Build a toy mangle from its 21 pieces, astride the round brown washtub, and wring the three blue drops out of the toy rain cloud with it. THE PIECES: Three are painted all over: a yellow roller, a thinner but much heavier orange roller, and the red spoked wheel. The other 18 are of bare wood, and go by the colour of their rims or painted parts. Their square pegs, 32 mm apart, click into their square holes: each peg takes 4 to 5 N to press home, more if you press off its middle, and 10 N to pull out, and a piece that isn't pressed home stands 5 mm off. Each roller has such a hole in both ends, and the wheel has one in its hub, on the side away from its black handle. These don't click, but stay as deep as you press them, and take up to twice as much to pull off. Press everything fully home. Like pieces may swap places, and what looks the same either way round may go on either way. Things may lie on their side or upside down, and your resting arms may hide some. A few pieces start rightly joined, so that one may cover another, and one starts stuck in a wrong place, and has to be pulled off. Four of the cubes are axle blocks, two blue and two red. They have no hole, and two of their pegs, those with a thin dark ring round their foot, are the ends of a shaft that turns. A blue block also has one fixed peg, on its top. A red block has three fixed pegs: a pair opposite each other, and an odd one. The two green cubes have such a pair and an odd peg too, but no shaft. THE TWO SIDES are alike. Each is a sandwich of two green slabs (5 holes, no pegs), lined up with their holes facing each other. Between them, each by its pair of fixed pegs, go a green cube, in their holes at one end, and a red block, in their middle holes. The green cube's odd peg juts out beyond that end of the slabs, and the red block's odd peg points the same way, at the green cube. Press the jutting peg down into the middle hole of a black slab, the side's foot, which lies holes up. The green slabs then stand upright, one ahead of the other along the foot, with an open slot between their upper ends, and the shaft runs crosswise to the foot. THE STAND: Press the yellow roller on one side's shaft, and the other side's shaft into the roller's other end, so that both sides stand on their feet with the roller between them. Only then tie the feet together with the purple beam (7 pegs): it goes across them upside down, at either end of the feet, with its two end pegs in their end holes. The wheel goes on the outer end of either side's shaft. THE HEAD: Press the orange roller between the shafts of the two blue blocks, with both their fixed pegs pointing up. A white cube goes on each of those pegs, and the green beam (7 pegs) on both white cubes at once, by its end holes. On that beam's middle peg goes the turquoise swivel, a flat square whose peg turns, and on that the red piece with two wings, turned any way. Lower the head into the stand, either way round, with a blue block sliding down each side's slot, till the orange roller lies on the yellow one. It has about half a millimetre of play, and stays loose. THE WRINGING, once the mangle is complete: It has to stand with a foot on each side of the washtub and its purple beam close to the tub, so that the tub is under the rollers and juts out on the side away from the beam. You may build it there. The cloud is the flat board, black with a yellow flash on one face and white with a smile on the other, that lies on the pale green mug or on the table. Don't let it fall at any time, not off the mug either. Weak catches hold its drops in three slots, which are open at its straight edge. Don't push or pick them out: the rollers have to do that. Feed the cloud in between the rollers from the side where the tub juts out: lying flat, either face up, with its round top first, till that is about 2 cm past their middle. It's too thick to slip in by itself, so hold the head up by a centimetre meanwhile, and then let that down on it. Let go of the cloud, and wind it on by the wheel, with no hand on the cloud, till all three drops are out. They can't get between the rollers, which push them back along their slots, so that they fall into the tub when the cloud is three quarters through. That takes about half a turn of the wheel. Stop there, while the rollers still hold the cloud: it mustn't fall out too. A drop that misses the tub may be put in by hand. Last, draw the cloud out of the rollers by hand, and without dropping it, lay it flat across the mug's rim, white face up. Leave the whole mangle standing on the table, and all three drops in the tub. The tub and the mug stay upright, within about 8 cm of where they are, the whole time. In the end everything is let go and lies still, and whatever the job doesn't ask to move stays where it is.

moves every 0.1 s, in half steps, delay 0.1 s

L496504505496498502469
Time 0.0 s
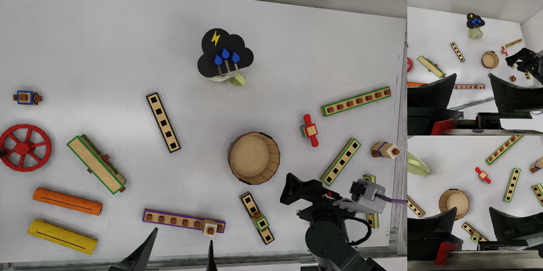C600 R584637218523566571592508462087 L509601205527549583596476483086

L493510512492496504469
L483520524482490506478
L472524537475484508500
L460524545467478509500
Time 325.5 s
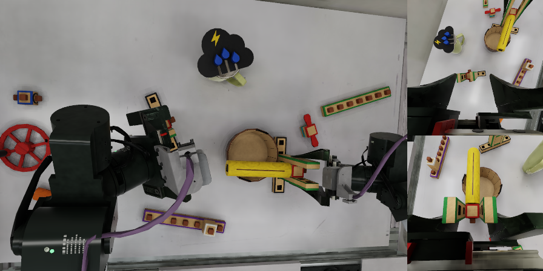C600 R581650220413550501502501600063 L506619242577557528526512404085

R504514495 L442542499487490487500
R504514495 L446554497489492485500
R504514495 L455560494489494485500
R504514495 L462574500490492487500
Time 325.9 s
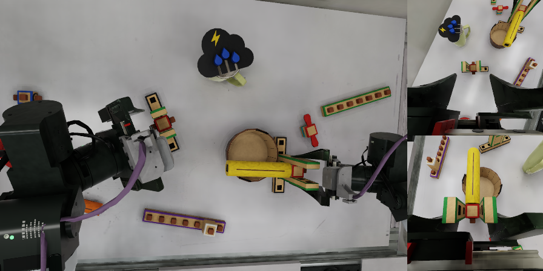C600 R581650220413550501502501600063 L495623244577555533535507406085

R504514495 L472578500493494486500
R504514495 L484572497495496488500
R504514495 L500562497495498488500
R504514495 L514552499496500489500
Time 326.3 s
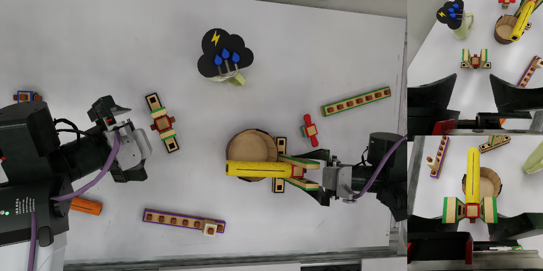C600 R581650220413550501502501600063 L490633246577553535539504408085

R504514495 L522546495496500489500
R504514495 L528542494495502491500
R504514495 L529538493494502492500
R504514495 L529530493495504493500
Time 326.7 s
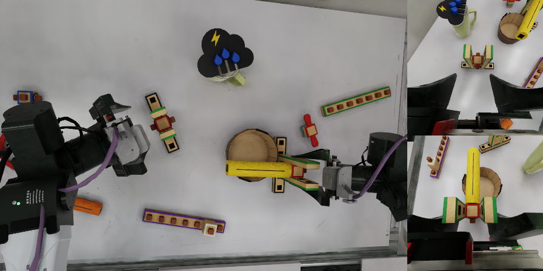C600 R581650220413550501502501600063 L490638247577551537541504409085

R504514495 L529532490492502494500
R504514495 L521530487491502495500
R504514495 L520532485489502494500
R504514495 L517534486491502495500
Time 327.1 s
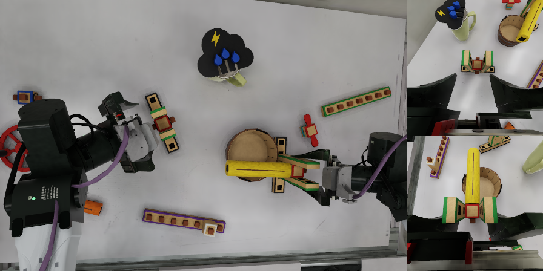C600 R581650220413550501502501600063 L494639249578550537540505409085

R504514495 L515532484490502497500
R504514495 L517532483490502497500
R504514495 L514528483490502497500
R504514495 L512528482490502497500
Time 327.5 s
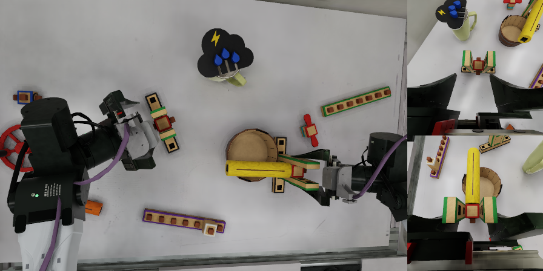C600 R581650220413550501502501600063 L494640249578549538541505409085

R504514495 L511528480490502497500
R504514495 L511528478488502498500
R504514495 L511528478487502497500
R504514495 L509528476487502497500
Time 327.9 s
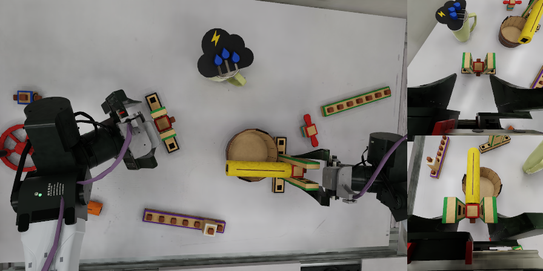C600 R581651220413550501502501600063 L495640250579549538540506409085

R504514495 L509528476487502497500
R504514495 L508526478488502498500
R504514495 L508526478488502498500
R504514495 L508526478488502498500
R504514495 L508526478488502498500
R504514495 L509526476488502498500
R504514495 L508524478490502497500
R504514495 L505518484491502498500
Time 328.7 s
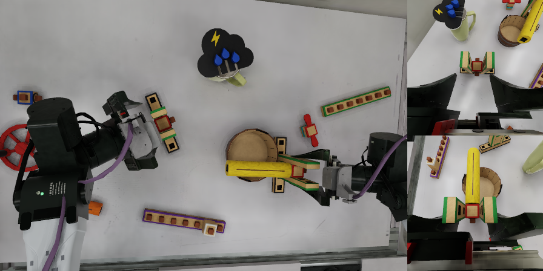C600 R581651220413550501502501600063 L495642249579549537540504409085

R504514495 L505510488494502498500
R504514495 L506508489
R504514495 L506506489
R504514495 L506506489
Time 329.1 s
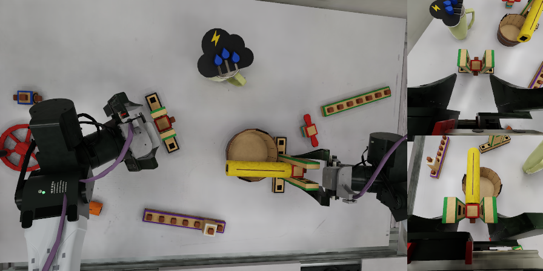C600 R581651220413550501502501600063 L495643248579550536540502409085

R504514495 L506506489
R504514495 L506506489
R504514495 L503506490
R504514495 L503504490
R504514495 L504504493
R504514495 L504502495
R504514495 L504502495
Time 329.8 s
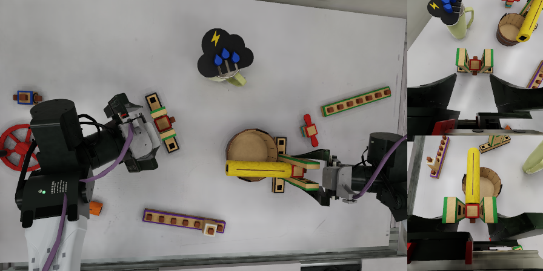C600 R581651220413550501502501600063 L495643247579550535540501409085

R504514495 L501500496
R504514495 L503500497
R504514495 L503500497
R504514495 L504500495
R504514495 L503500497
R504514495 L503500497
R504514495 L503500497
R504514495 L503500497
R504514495 L503500497
R504514495 L505502497
R504514495 L507504498
R504514495 L513508500
R504514495 L517512504
R504514495 L521516509503502497500
R504514495 L521516515
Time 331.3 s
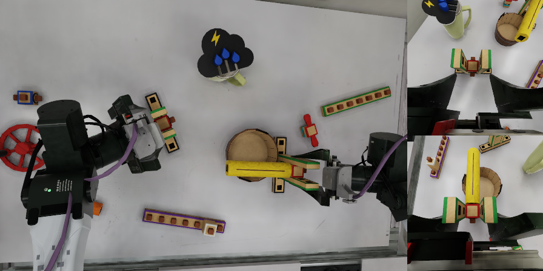C600 R581651220413550501502501600063 L497645246580550533539499408085

R504514495 L519516518
R504514495 L517512517507500498500
R504514495 L513506516506500499500
R504514495 L510506516506498499500
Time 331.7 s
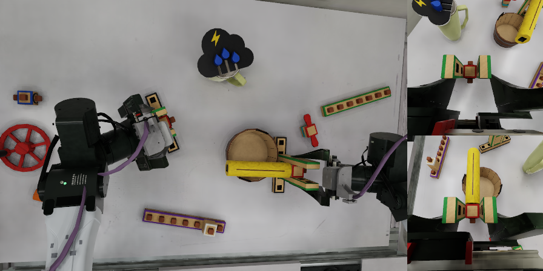C600 R581651220413550501502501600063 L501649247581550532537498407085

R504514495 L509506518
R504514495 L509506518506498499500
R504514495 L506506515
R504514495 L503506515
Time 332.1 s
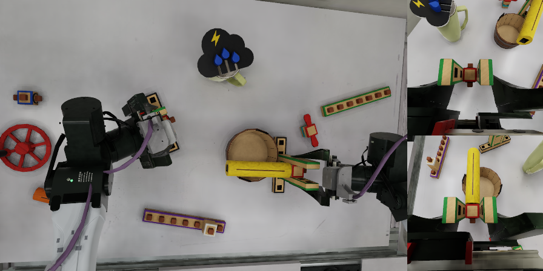C600 R581651220413550501502501600063 L503650248581549532537499407085

R504514495 L503502513
R504514495 L501500511
R504514495 L498500512
R504514495 L497500510
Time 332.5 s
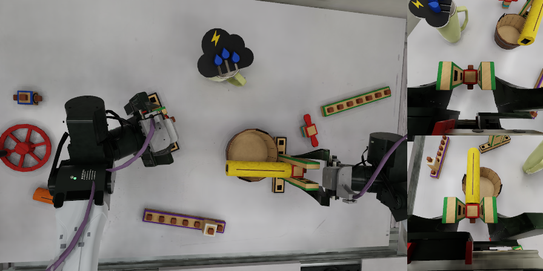C600 R581651220413550501502501600063 L504651248582548532537499407085

R504514495 L497500510
R504514495 L498500509
R504514495 L498500509
R504514495 L498500509
R504514495 L495500509
R504514495 L495500509
R504514495 L496500507
R504514495 L498500509
R504514495 L498500509
R504514495 L496500507
R504514495 L495500509
R504514495 L495500509
R504514495 L498498509
R504514495 L498500509
R504514495 L498500509
R504514495 L495498509
R504514495 L495500509
R504514495 L496500507
R504514495 L498500509
R504514495 L498500509
R504514495 L498500509
R504514495 L495498509
R504514495 L495500509
R504514495 L496500507
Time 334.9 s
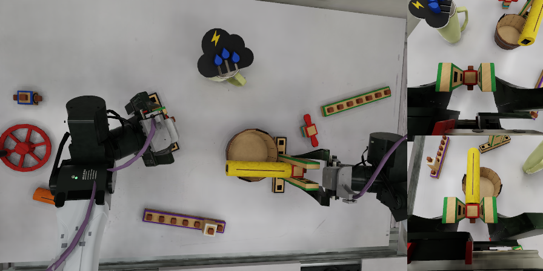C600 R581651220413550501502501600063 L504651249582548532537499407085

R504514495 L496500507
R504514495 L496500507
R504514495 L498500506
R504514495 L498500506
R504514495 L498500506
R504514495 L496500507
R504514495 L496500507
R504514495 L496500505
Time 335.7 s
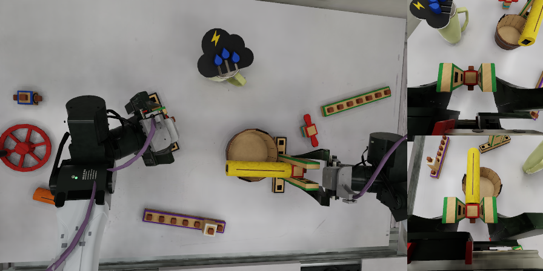C600 R581651220413550501502501600063 L504651249582548532537499407085

R504514495 L496500505
R504514495 L496500505
R504514495 L496500505
R504514495 L498500506
R504514495 L498500506
R504514495 L496500505
R504514495 L496500505
R504514495 L496500505
R504514495 L498500506
R504514495 L496500505
R504514495 L496500505
R504514495 L496500505
R504514495 L496500505
R504514495 L496500505
R504514495 L498500506
R504514495 L497500503
R504514495 L497502503
R504514495 L497502503
R504514495 L497502503
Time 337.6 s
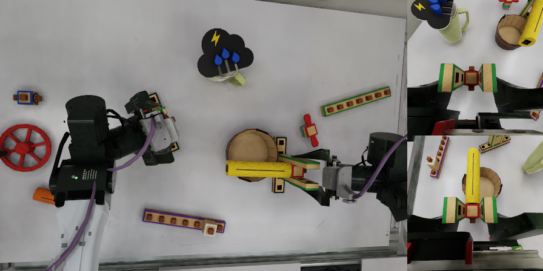C600 R581651220413550501502501600063 L504650249582548533537500407085

R504514495 L497502503
R504514495
R504514495
R504514495 L497502503500498503465
R504514495 L499502502500498503465
R504514495 L499502502500498503475
R504514495 L497500500499500502489
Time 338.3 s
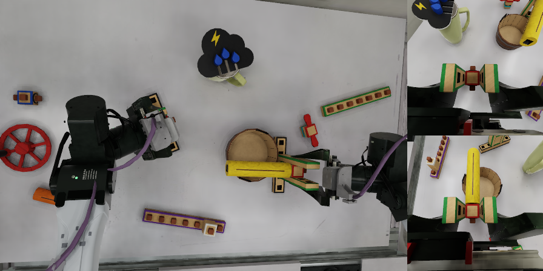C600 R581651220413550501502501600063 L504651250581548533538501407063

R504514495 L497500500499498502489
R504514495 L497500500499498502489
R504514495
R504514495
R504514495
R504514495
R504514495
R504514495
R504514495
R504514495
R504514495
R504514495
R504514495
R504514495
R504514495
R507514495498500499490 L497492500
R509514495497500503490 L498482499
R511512493 L508474484500508500490
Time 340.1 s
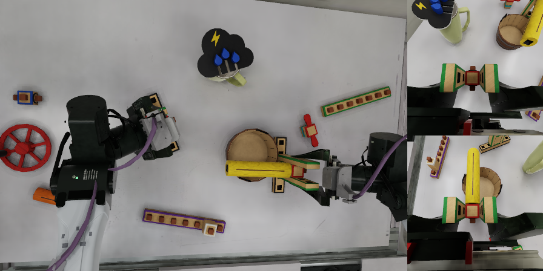C600 R581651220413550501502501600063 L504651250581549533538500407063

R514512493496500507490 L518462468500514500490
R512512495498500506490 L536462444501526498490
R511512493498502506490 L553462422501536496490
R508512494 L551464431502534494490
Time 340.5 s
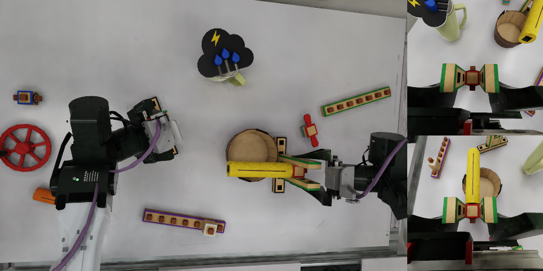C600 R581650220412548501502501600063 L505650246580552529535499406063

R508514494 L558464426505540491490
R508514494 L559464422506542489490
R508514494 L554464431506538487490
R508514494 L559462424504538485490
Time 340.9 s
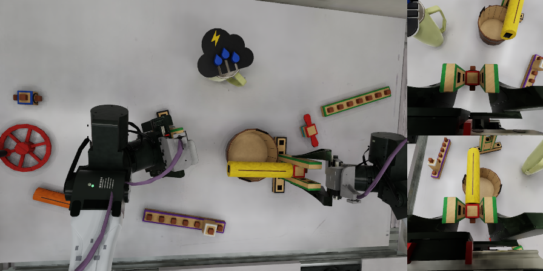C600 R581650220412548501502501600063 L511650237581556517521499402063

R508514494 L567462418504540483490
R508514494 L561462429502536481490
R508514494 L567466434504532480490
R508514494 L567468446502526478490
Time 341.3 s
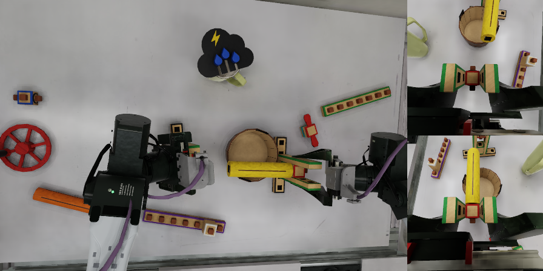C600 R581650220412548501502501600063 L518650229582558504506499400063

R508514494 L568468452503522477490
R508514494 L555468465502518478490
R507514495 L553470473501514477490
R508514494 L546472481499510479490
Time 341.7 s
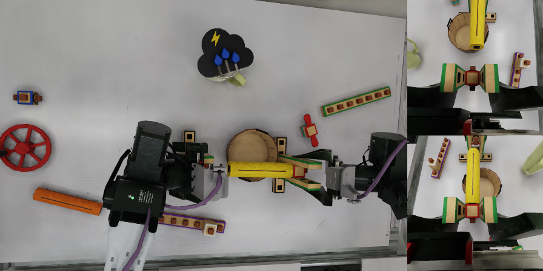C600 R581650220412548501502501600063 L525650224582557498498500400063

R508514494 L548474485499508479490
R507514495 L547474487502506478490
R508514494 L541476487501506480490
R508514494 L537476489501506480490
